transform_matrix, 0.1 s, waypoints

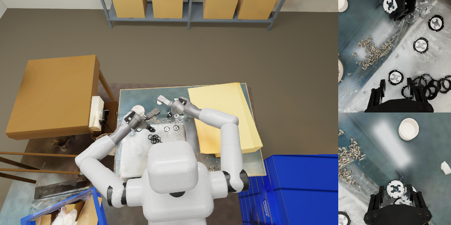R 556 -28 11, 33 19 -93, 74 -66 13, 50. L 441 115 48, 22 -28 -94, -78 -63 0, 47. Camera -84 20 1268, 46 -3 -89, -10 -99 -2
right matrix: 0.591 0.737 0.328 0.556 0.724 -0.664 0.186 -0.028 0.355 0.128 -0.926 0.011; gripper: 0.050
left matrix: 0.590 -0.777 0.219 0.441 -0.726 -0.630 -0.277 0.115 0.353 0.004 -0.936 0.048; gripper: 0.047

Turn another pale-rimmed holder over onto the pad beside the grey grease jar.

right matrix: 0.592 0.736 0.327 0.555 0.723 -0.665 0.186 -0.028 0.355 0.126 -0.926 0.009
left matrix: 0.587 -0.778 0.223 0.441 -0.724 -0.628 -0.285 0.117 0.362 0.006 -0.932 0.056
